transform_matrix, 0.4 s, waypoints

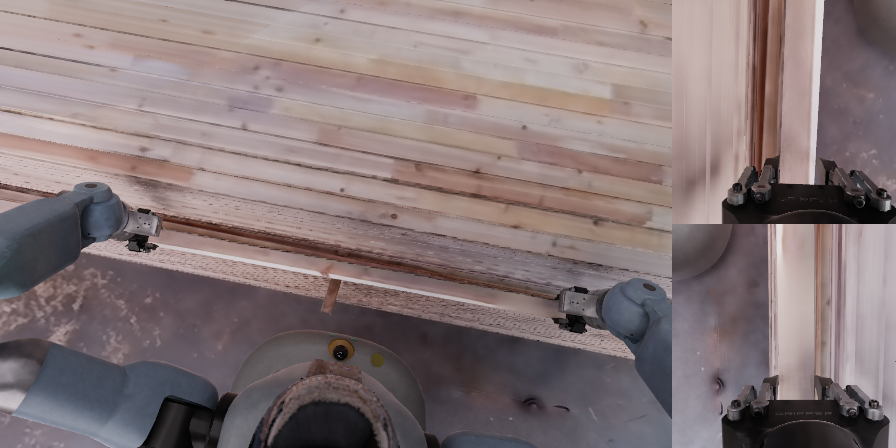R 314 -459 548, 8 0 -100, 100 1 8, 40. L 305 462 548, 8 0 -100, -100 -2 -8, 40. Camera 140 8 1628, 25 5 -97, 19 -98 0
right matrix: -0.005 0.997 0.081 0.314 1.000 0.005 0.002 -0.459 0.001 0.081 -0.997 0.548; gripper: 0.040
left matrix: 0.016 -0.996 0.082 0.305 -1.000 -0.016 0.005 0.462 -0.003 -0.082 -0.997 0.548; gripper: 0.040

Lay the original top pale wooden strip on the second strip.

right matrix: -0.006 0.997 0.079 0.316 1.000 0.006 0.002 -0.459 0.002 0.079 -0.997 0.547; gripper: 0.054
left matrix: 0.016 -0.997 0.080 0.307 -1.000 -0.016 0.002 0.460 -0.001 -0.080 -0.997 0.547; gripper: 0.054
